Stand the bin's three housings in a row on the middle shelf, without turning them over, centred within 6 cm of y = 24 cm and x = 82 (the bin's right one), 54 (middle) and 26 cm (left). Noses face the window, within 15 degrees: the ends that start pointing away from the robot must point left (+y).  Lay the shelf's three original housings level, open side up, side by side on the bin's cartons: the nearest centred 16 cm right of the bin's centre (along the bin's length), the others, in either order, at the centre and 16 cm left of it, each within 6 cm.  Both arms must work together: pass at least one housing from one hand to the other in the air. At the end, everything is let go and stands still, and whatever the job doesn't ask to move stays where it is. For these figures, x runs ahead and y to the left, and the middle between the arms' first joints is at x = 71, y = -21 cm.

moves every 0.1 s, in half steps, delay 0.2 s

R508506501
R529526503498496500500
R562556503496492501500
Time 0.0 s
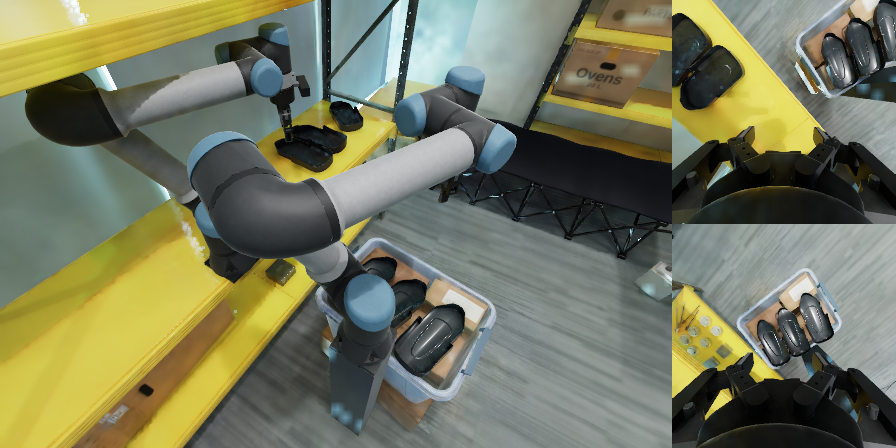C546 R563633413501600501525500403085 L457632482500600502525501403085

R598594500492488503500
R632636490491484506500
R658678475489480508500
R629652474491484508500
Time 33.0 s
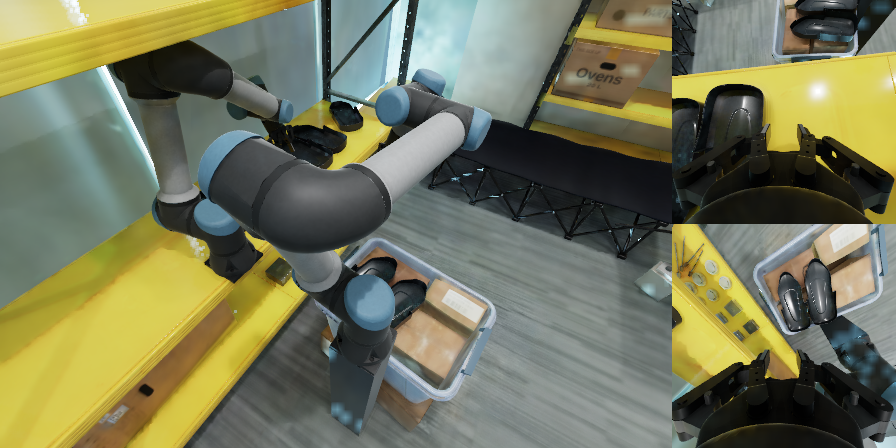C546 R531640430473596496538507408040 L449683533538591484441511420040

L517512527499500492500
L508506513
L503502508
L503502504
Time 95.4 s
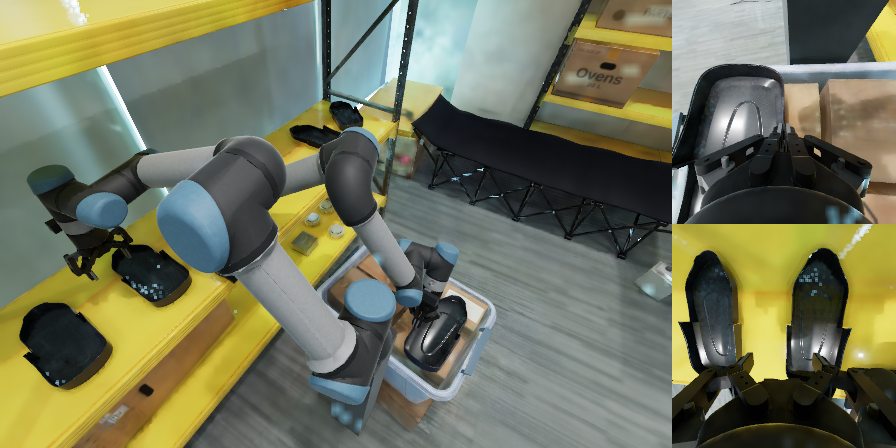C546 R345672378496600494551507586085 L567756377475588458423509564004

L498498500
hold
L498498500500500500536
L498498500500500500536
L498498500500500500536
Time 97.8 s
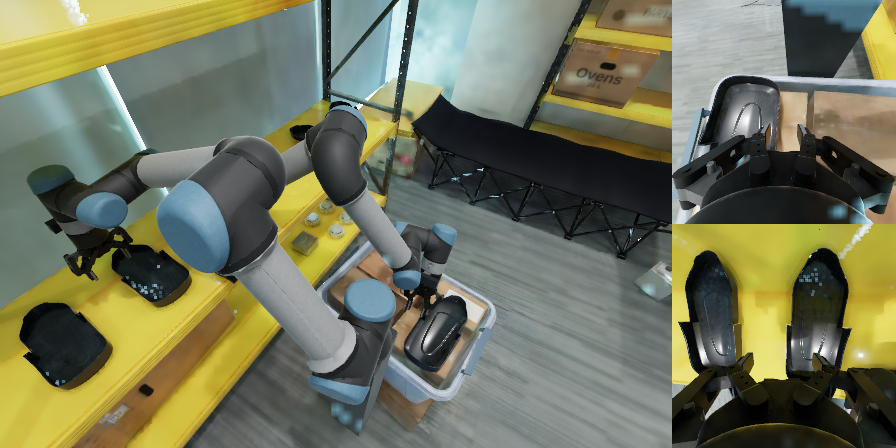C546 R345672378496600494551507586085 L565740385479588456418508556040

L466446571500472500500
L479470540500484500500
L490486520500492498500
L496494511
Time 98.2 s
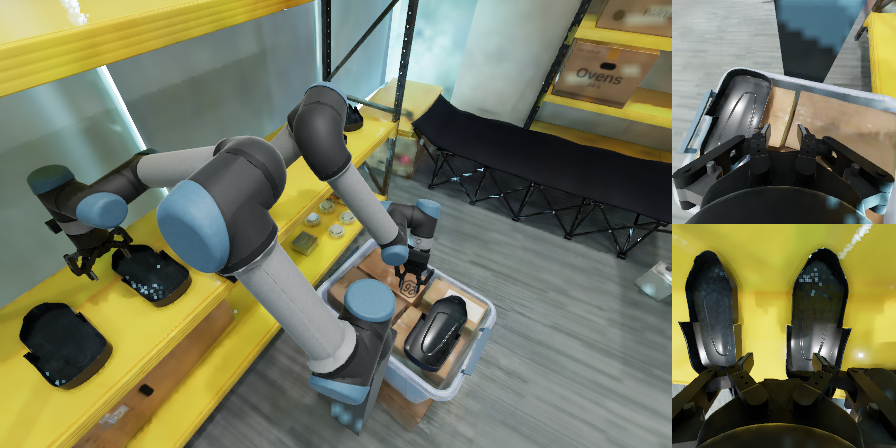C546 R345672378496600494551507586085 L559729397486588454410508543040

L499498506
hold
hold
hold
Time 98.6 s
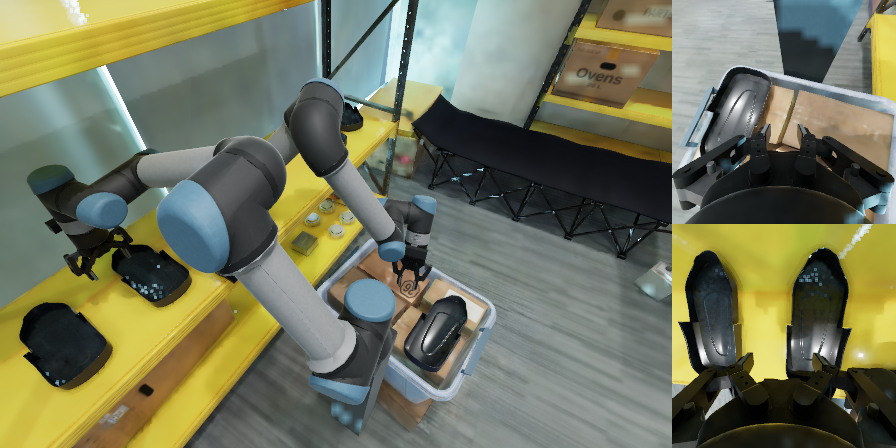C546 R345672378496600494551507586085 L558728399488588454409509539040

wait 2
L504498511502498502500
L513494550504490501500
L523484614508476501500
L532472693514460499500
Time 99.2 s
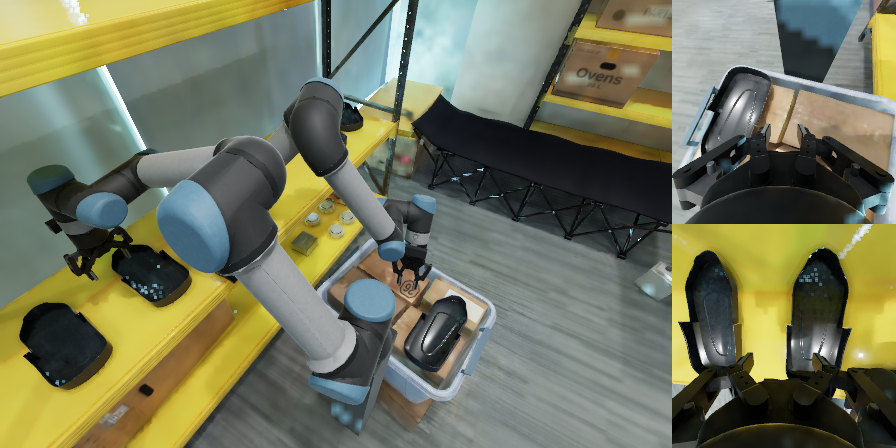C546 R345672378496600494551507586085 L558728400489588453408509539040

L533458777520444498500
L524464738518452499500
L508454795522442500500
L499464724516456499500
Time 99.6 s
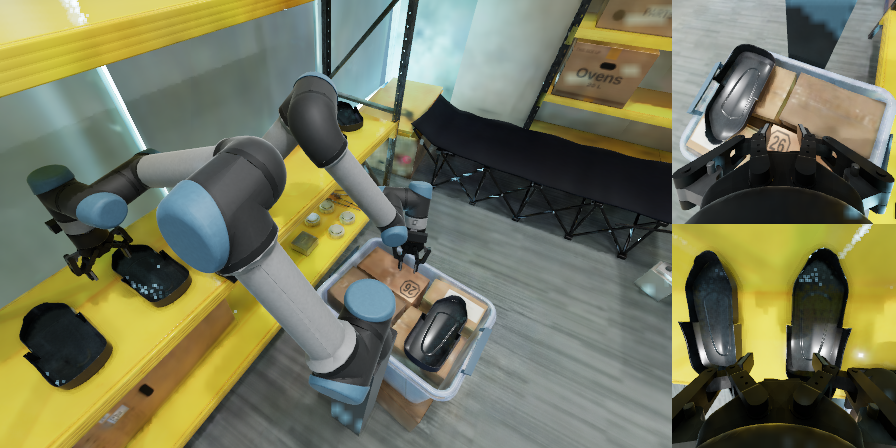C546 R345672378496600494551507586085 L561725419495590457404507526040

L477450793520442500500
L475460728516456501500
L442444804521440502500
L448456737517452503500
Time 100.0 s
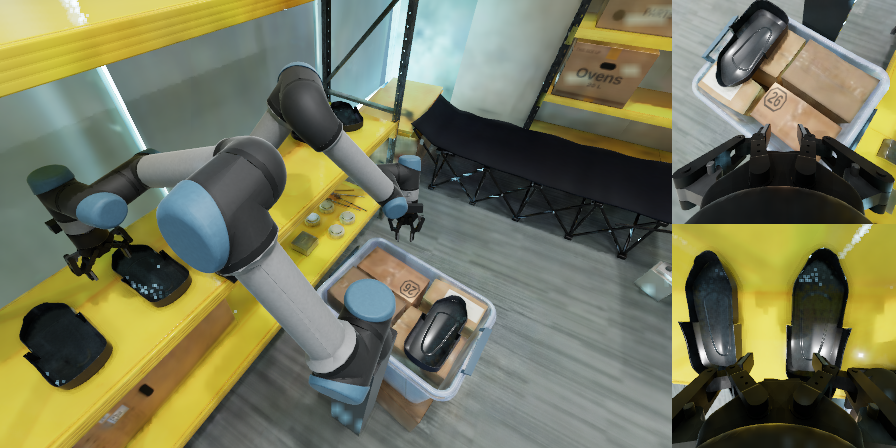C546 R345672378496600494551507586085 L561720450504593464400506506040

L403438811523436504500
L419450741517450503500
L364434808523434506500
L388448738517448505500
